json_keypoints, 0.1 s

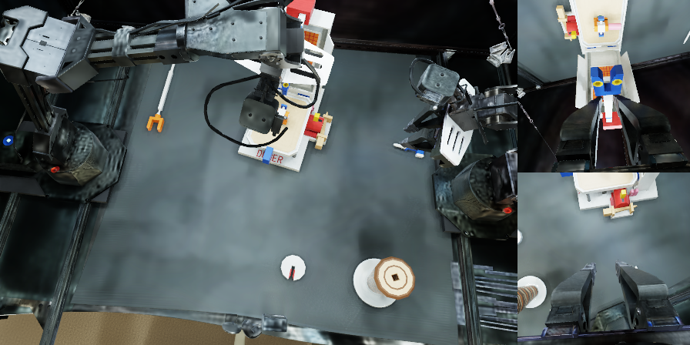R 33 -234 211, 18 50 -85, 94 -34 1, 25. L 101 6 304, 48 -10 -87, 23 97 2, 12. Camera -305 21 802, 38 2 -93, 9 -100 1
{"right": {"points": [11.1, -294.3, 312.5, 12.2, -226.7, 210.8, 54.4, -241.9, 211.1]}, "left": {"points": [43.6, 17.4, 408.8, 104.6, 21.3, 304.4, 97.1, -9.9, 303.7]}}

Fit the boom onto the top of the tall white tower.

{"right": {"points": [11.3, -294.2, 312.6, 11.7, -226.7, 210.8, 54.9, -242.2, 211.0]}, "left": {"points": [61.3, 17.5, 412.9, 123.4, 20.3, 309.2, 117.1, -8.6, 308.8]}}
